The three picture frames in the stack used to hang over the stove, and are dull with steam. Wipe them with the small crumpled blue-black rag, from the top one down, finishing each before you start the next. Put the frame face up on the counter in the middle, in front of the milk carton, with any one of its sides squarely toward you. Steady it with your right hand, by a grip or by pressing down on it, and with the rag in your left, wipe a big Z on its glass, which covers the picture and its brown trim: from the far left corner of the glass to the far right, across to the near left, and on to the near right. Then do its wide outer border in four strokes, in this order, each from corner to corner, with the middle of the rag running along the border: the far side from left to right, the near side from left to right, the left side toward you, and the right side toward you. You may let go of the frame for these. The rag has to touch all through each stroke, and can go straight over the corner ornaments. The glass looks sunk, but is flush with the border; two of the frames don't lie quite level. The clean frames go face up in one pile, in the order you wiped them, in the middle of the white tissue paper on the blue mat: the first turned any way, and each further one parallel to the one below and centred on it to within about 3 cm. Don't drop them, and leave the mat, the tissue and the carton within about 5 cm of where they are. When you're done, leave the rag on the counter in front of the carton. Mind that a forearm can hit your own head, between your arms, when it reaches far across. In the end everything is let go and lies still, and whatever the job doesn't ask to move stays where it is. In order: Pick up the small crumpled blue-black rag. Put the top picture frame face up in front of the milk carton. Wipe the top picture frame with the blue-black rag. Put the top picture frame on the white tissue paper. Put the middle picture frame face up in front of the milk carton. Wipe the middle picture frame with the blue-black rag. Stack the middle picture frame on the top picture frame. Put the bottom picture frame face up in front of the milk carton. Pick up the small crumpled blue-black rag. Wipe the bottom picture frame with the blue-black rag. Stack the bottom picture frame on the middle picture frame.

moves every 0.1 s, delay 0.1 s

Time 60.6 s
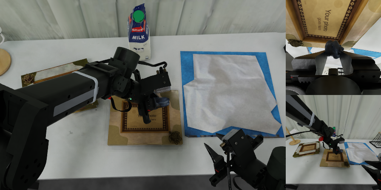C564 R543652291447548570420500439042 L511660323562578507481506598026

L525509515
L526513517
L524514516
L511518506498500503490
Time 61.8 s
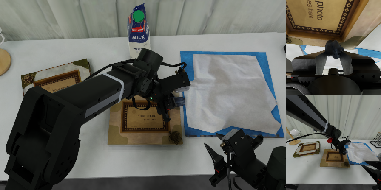C564 R543652291447548570420500439042 L523665321562579506481507598026

L495509454497500503490
L496509454497500504490
L495509454497500504490
L494509454497500504490
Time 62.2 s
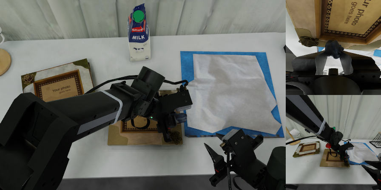C564 R543652291447548570420500439042 L523665308562578506481507598026

L495509469497500504490
L495510472497500504490
L494509470496499504490
L494509468496500504490
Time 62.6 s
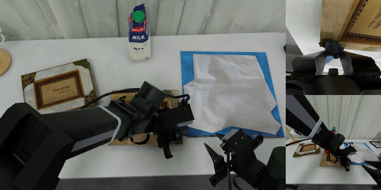C564 R543652291447548570420500439042 L523664298562579506481507598026

L495510478496500504490
L496505490498500503490
L497501496
L498499498499500502490
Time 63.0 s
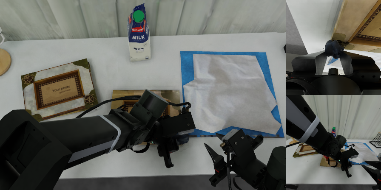C564 R543652291447548570420500439042 L523664294561579505481508598026

L499497501
L500495503502499500490
L501493505
L501493506
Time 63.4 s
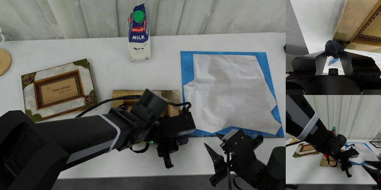C564 R543652291447548570420500439042 L523662293561579505481509598026

L501494506502500500490
L500496505
L500498503
L499500502
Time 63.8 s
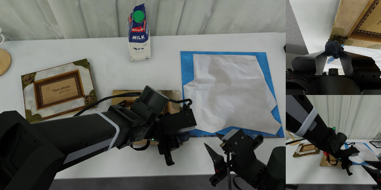C564 R543652291447548570420500439042 L523661295561579505481508598026

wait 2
L494498514
L488497526
L483499533501498500490
L482502530
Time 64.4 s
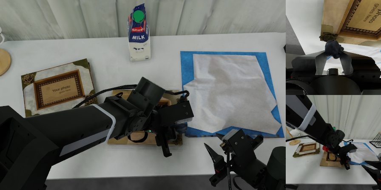C564 R543652291447548570420500439042 L519659304561579509479506598026

L485502528499498500490
L486502528499496500490
L485503529500494500490
L484503530500493501490
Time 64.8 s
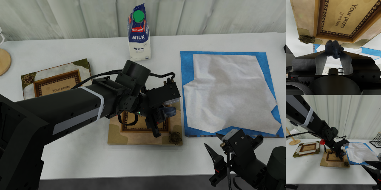C564 R543652291447548570420500439042 L514659314560579512474505596026

L484503531500493501490
L484504531500492501490
L483505531500491501490
L483505531500491501490
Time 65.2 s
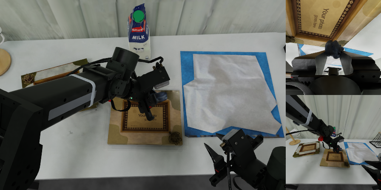C564 R543652291447548570420500439042 L507659328559579519464504593026

L483504532500491501490
L483505532500491501490
L483505531500491501490
L483505531500491501490
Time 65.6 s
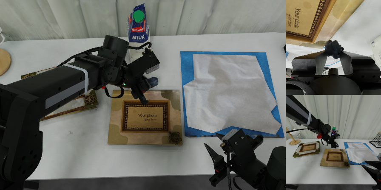C564 R543652291447548570420500439042 L502659339556578526456502590026

L483506531499492501490
L483508530499492501490
L486516521499493501490
L491524514499495501490
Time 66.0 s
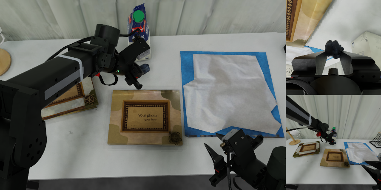C564 R543652291447548570420500439042 L495660352553578533446501584026

L496528507499497501490
L498528503
L499521502
L499516501
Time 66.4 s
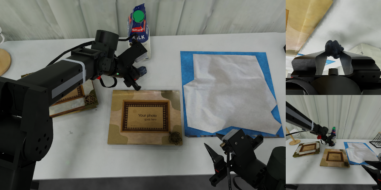C564 R543652291447548570420500439042 L494668353552579533445501583026

L499511501
L499510501
L499508500500499500529
L499506500500499500529
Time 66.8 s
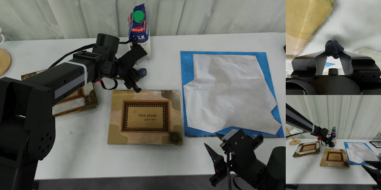C564 R543652291447548570420500439042 L494671353552579534444501583030

L499504501500500500524
L499504501500500501506
L499504500
L499505498
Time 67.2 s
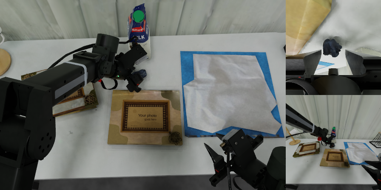C564 R543652291447548570420500439042 L494671353552579534444501583053

L500503499
R495503504496502500500 L496489497
R491505509492503500500 L492474494
R489508511490504501506 L488467488499497499500
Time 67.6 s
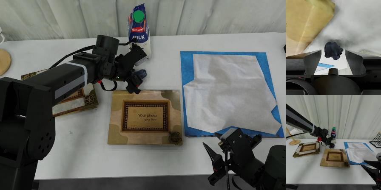C564 R541652293447550569420498440042 L492669351551580532444502583053

R490509510489505501506 L486467484499495498500
R490510510488505501507 L486482476497491496500
R490509510488505501500 L487491472497489495500
R490509510488505501505 L488496471497487495505
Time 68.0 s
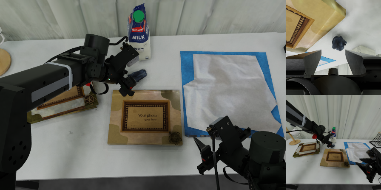C564 R537655297450557565418491444049 L488662343550580533438506579053

R490510509488505501500 L488495472497486495505
R490510510488505501505 L487494473497486495505
R490510510489505500500 L488495473497487495500
R490510510489505500505 L488495472497487495500
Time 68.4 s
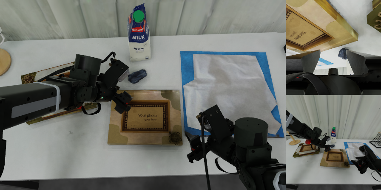C564 R533657301452565559415483449055 L483663329549580536427514567059

R490510509488505500500 L487496472497486496500
R494507505492504500500 L493494486499491497500
R495506504493504500500 L494494488500492497500
R494507506493503500500 L493495485499492497500
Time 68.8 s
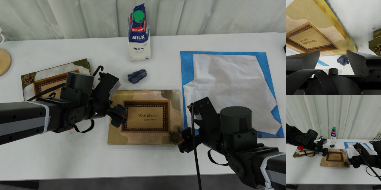C564 R529660304455572553413478456058 L479663318546580539419521555060

R493506507493503500500 L493496483499492497500
R497505503495502500500 L496495492500495498500
R498504502496502500507 L497495494501495498506
R498503503496502500507 L497495493500495498506
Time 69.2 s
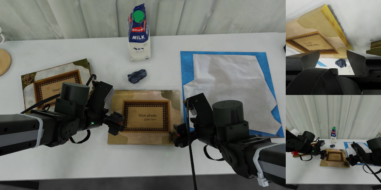C564 R527661306455575549412475459061 L477663313545580540415524547062

R497503504497502500500 L497496493500496499500
R497503503497502500500 L497496495501497499500
R498504502497502500500 L497496496501497499500
R498503502497501500500 L498495496501496499500
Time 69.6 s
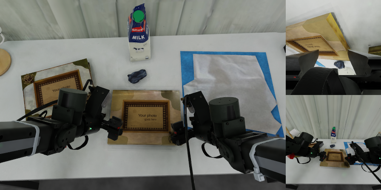C564 R525662307455576547412473461065 L476663309545580540414526543065

R498503502497501499500 L498495497501496499500
R498502503 L498496496501497499500
R499502501 L498496499
R500502500 L499495502
